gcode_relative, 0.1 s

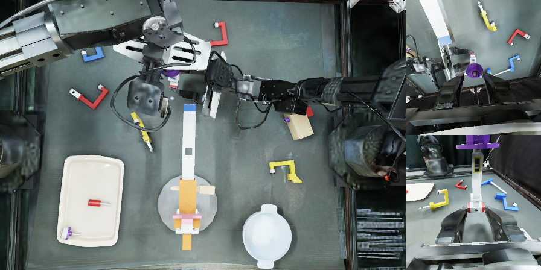R 171 28 66, 18 95 -27, 98 -19 1, 39. L 173 32 191, 0 -3 -100, 21 98 -3, 44. Camera -3 -2 699, 7 -5 -100, 0 -100 5

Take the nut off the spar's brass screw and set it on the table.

T1 G91 G1 X0.0 Y0.0 Z0.0 A0.0 B0.0 C0.0 S0.0
T2 G91 G1 X-0.6 Y1.3 Z0.6 A0.6 B-0.3 C0.0 S44.4
